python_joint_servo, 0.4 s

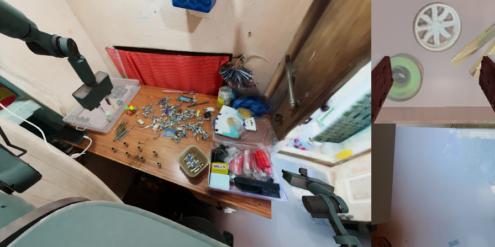R joints 118 -88 72 76 -9 -52 -158, 598 -408 -308, 58 -2 -81, 0 -100 2, 86. L joints -88 81 124 -112 15 -40 111, 519 562 65, -1 26 -97, 100 5 0, 46. Base. Head 20 55. Camera 257 19 467, 53 27 -80, 32 -94 -10
right.servo_j([2.060, -1.541, 1.261, 1.318, -0.150, -0.904, -2.760])
right.gripper.move(0.086)
left.servo_j([-1.539, 1.412, 2.161, -1.957, 0.259, -0.695, 1.933])
left.gripper.move(0.046)
base.move(0.000, 0.000, 0.000)
head.move(0.349, 0.960)

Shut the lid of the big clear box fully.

left.servo_j([-1.532, 1.411, 2.160, -1.959, 0.258, -0.686, 1.932])
left.gripper.move(0.045)
